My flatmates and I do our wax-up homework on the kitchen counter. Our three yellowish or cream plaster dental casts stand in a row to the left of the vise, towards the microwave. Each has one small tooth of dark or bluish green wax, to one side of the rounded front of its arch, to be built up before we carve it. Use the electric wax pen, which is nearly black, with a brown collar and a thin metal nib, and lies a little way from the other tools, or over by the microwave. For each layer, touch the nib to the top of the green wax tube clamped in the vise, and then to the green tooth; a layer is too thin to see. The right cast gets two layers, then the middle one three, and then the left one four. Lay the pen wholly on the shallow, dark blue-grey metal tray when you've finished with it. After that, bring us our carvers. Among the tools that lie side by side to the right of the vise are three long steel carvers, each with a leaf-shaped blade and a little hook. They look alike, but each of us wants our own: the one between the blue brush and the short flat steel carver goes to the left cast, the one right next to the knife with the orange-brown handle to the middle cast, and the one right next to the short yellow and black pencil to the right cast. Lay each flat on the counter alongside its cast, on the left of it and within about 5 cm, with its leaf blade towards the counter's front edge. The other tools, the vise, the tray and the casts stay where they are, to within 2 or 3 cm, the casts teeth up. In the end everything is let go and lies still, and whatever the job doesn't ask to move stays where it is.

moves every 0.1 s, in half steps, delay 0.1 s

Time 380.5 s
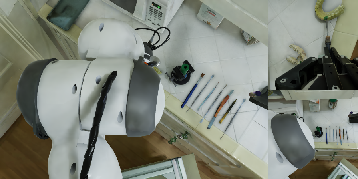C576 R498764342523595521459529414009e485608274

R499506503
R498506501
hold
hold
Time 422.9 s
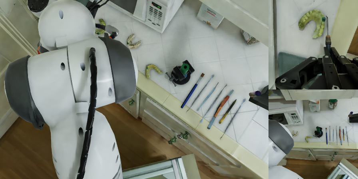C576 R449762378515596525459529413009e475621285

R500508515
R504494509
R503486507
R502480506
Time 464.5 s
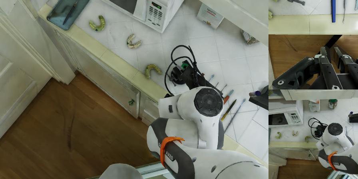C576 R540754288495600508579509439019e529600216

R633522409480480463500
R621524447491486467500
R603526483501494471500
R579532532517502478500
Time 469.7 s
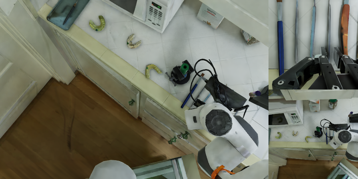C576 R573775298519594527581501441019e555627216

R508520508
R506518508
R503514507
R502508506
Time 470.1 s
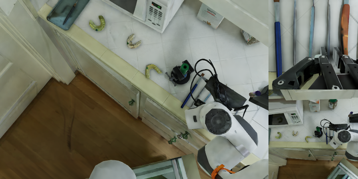C576 R574777299519594527580500440019e556629216

R499506503
R498506501
R498506501
R497506499
R497506499
R497506499
R497506499
R497506499
R497506499
R497506499
R497502499
R497496499
R497496499500498500481
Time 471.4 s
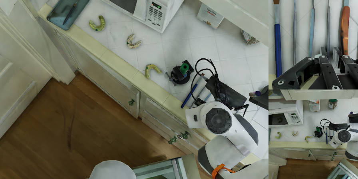C576 R574777299520594527580500440019e556629216

R497496499500498500481
R497496499500498500485
R497494497498498501495
R497494497498498501495
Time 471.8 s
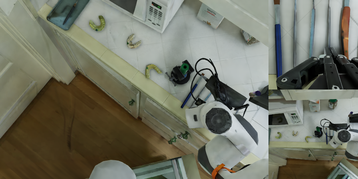C576 R574777299519594527581500441005e556629216

R497494497498498501495
R497494497
R498494496
R498494496
R498494496
R489474489
R480454484501498502495
R448424474503494501495
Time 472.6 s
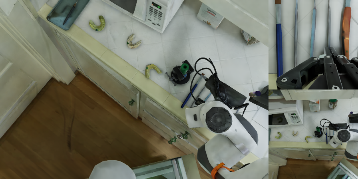C576 R573776299518595527581501441005e554626216

R422398463504490500495
R390384455508488499495
R370382448508486499495
R355392448508484499495
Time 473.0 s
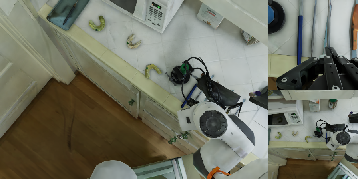C576 R559763298514594532585505448005e546616215

R347404451506484500495
R344424475503484501495
R344442494499484503495
R350464524493484503495
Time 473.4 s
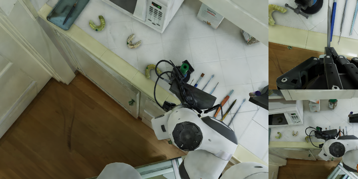C576 R531751296507593536590509458005e534604217

R356480550489486505495
R368496577483488507495
R374504598482488508495
R387514613481488506495
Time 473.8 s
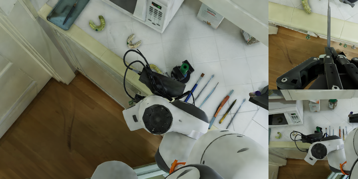C576 R508752306499596527592511462005e527600232

R398520623483488507495
R406528626483492505495
R403538630484496509495e547576602
R401544635486502508495
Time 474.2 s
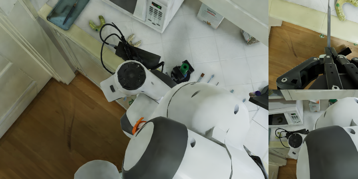C576 R494754322498598519593508465005e524603248

R401550641489508505495
R421546637497518497495
R440542630504530490495
R466540621513538484495
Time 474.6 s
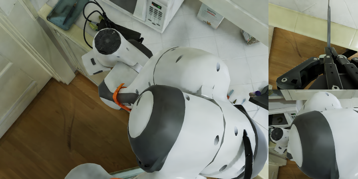C576 R480759340500599515591506459005e523612263

R487540618520540476495
R506548606521536478495e460554580
R516556595520530481495e471562571
R522558578514522487495
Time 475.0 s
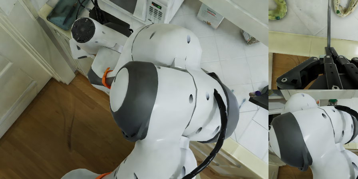C576 R478764354514596522584500445005e517619274

R524558562512516493495
R524554546509512496495
R523548538506510498495
R519540529504508498495
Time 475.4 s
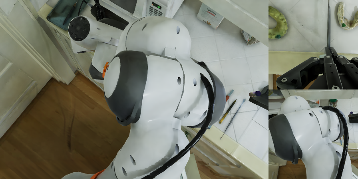C576 R480770360518595524581500441005e515625280

R515534526504506498495
R513528521506504498495
R512524519506504498495
R513520514506504498495
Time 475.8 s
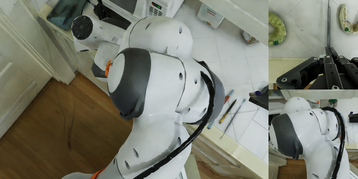C576 R481773362518595525580500440005e516628282

R510516513504504498495
R509512511
R508512510
R508512510
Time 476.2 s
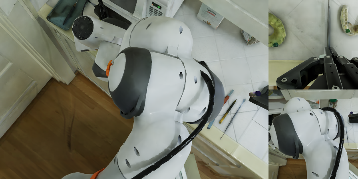C576 R481773363519595525580500440005e516629283

R509512507
R507510506
R504508505
R503504503
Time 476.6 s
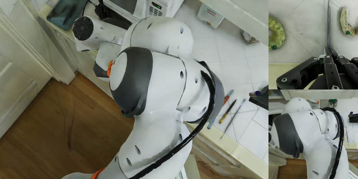C576 R482775363520595526579500439005e517630283

hold
hold
R499496498
R501496497
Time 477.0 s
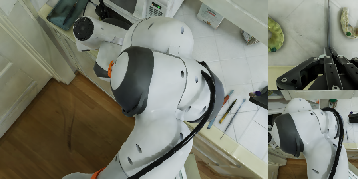C576 R482775364520595526579500439005e517630283

R501496497
R501498497
R500498496
R500500496
R500500494
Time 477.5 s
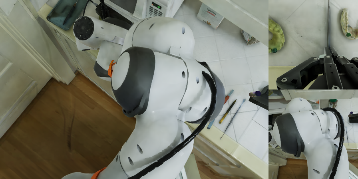C576 R482775364520595526579500439005e517630283

R500500494
R500500496
hold
hold
hold
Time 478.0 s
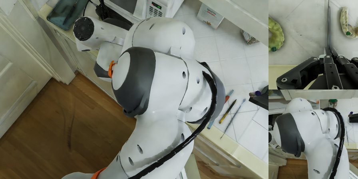C576 R482775363519595526579500439005e518630283

R500502500
R500506500
R500506500500500500514
R500506500500500500507
R500504500500500500506
R500504500
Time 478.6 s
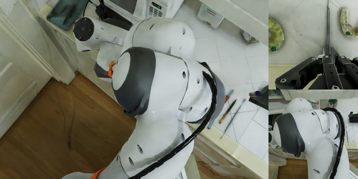C576 R482775363520595526579500439012e518631283

R500504500
R500504500
R500504500
R500504500
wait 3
R502480495
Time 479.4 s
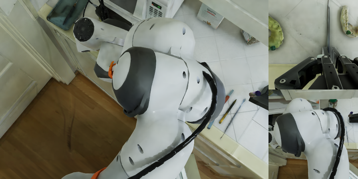C576 R482776363519595526579500439012e518630282

R503458486502502504500
R521428457501506513500
R538400425502508521500
R562390394502512532500
R578388370500514537500
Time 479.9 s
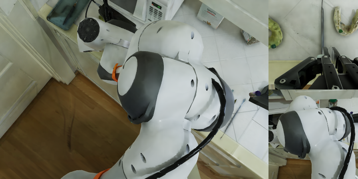C576 R487766356510596527576510436012e523622272

R588398354498512538508e514378353
R589408350498512538508e506390350
R592418353497504529505
R591426360498498520500
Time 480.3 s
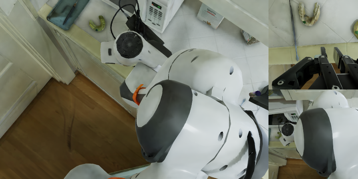C576 R500756338494597525569522431020e529611255

R563444397498494512500
R568456400499486503500
R577464398499476498500
R599474391496466486500
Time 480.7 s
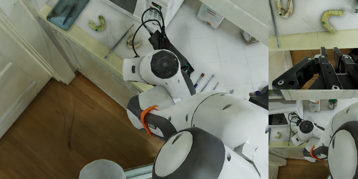C576 R514749320489597522573523435020e532604232

R616484384493458479500
R618494388491450473500
R614500395489446468500
R620506404489446463500
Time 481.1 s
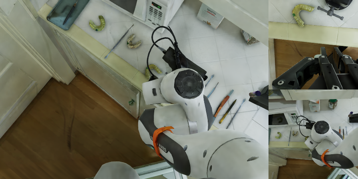C576 R529749305494598517586514450020e532602220

R629512409488448462500
R643520418491458463500
R656524428494470466500
R667532454506488474500
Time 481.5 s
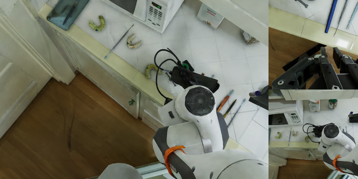C576 R548754290508599512595496469020e531602215

R668536477516504480500
R659546507527522491500
R652558525534534499500
R636562538536536504500
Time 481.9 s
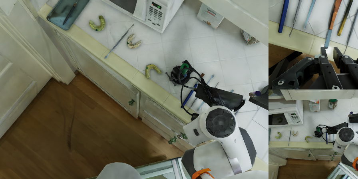C576 R573759283520597516591487462020e539609210

R623564546538534508500
R601558549532526508500
R584548549527520508500e563594484
R565534546522514506500
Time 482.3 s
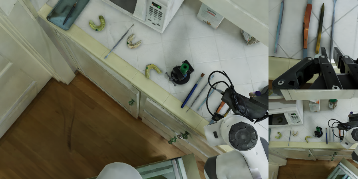C576 R589768285521594525584495447020e550622204

R553524543517510504500
R538514538512504502500
R529508533509502501500
R518502527507500501500
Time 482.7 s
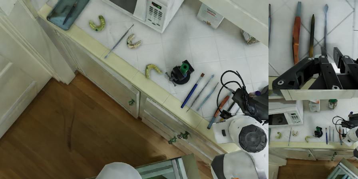C576 R596772289522593528582498443020e555630203

R511498521507500501500
R507496517507500501500
R506494515507500501500
R506494515
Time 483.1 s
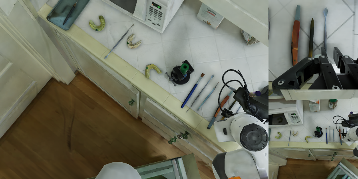C576 R596772290521593529582499443020e555631203

R506494515
R505496511
R503498507
R500500506
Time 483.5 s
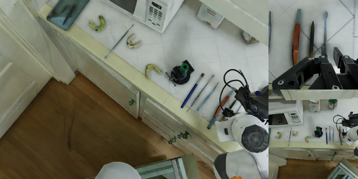C576 R597771291521593531582501443020e555631204

hold
hold
hold
hold
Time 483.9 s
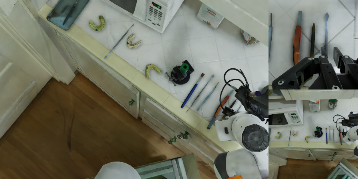C576 R597771292521592532582501443020e556632205

hold
R505506507
R511512517
R513518521
R514524522498502501500
R512526519
R510524513
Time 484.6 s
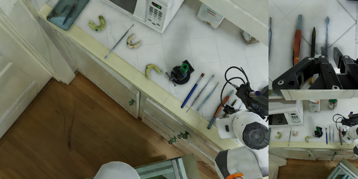C576 R598773295521592533582501443020e557634206

R509522507
R510520502
R508518499
R507516497
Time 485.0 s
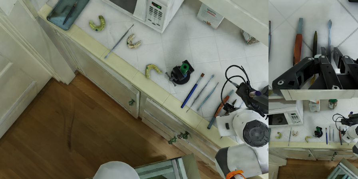C576 R599776296520592533582503443019e559637206

R506512498495502498500
R505510496495502498500
R505508496495502498500
R506506493495500498500
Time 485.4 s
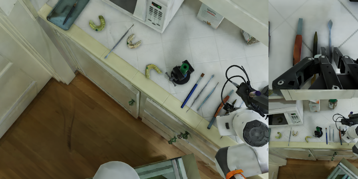C576 R599776297520592534582503442019e559638206

R506506493494500496500
R505504496495500498500
hold
hold
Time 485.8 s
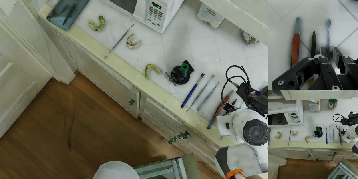C576 R600777296521592532582501442019e559638207

hold
hold
hold
hold
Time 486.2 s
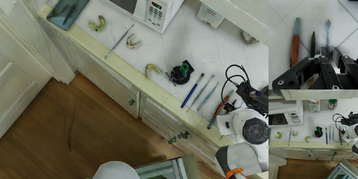C576 R600777296521593531582501442019e559638207

R499498498
R499494498
R499494498500500500481
R499494498500500500481
R497494499500500500485
R496494500500500500495
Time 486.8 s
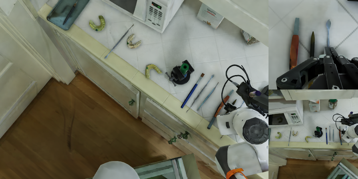C576 R600777296522593531581500442005e559638207

R496494500500500500495
R496494500500500500495
R496494500
R497494499
R499494498
R498494496
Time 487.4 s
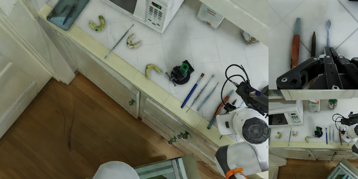C576 R600777296521593531582501442005e559637207

R487478486
R477462475499502503495
R442448461499504507495
R414438450497508512495
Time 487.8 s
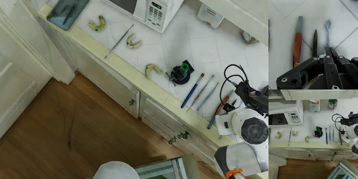C576 R597775295521593530582501442005e557634206

R378440447499522522495
R354444451498534531495
R352446463499550539495e433400517
R358448473500562546495e434408519
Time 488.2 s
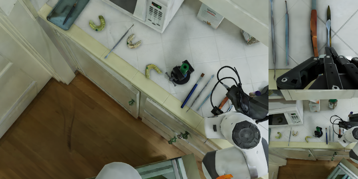C576 R575768288509596526569513429005e550622205

R376444485500574546495
R388442493497580545495
R399442497496582543495
R406446494493584544495
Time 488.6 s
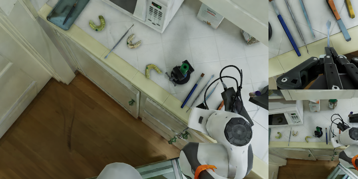C576 R558762287495597523536523410005e543614205

R412454496489586541495
R415458503487588540495
R420464516487590536495
R425466527485592532495
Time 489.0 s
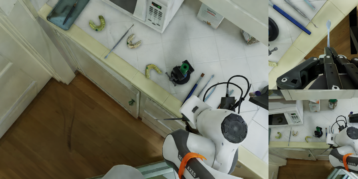C576 R540757287480596520482516403005e537608205

R434474539485594526495
R441478551485596521495
R451488570488596512495
R458494585491596504495
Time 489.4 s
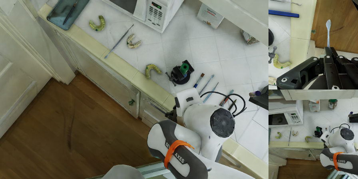C576 R528756291475595520441501419005e534605213

R468506598494594496495
R478512607498592490495
R483514615499594487495e406488704
R483514624497598488495e393498695
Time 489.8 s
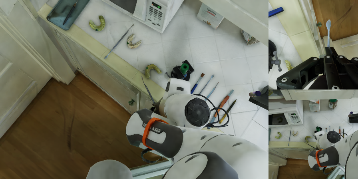C576 R519759301482596523413495451005e528602234

R474514628492602492495e380504674
R467516633486606497495e371508656
R459514634477606503495e356508632
R454512632469606509495e349510611
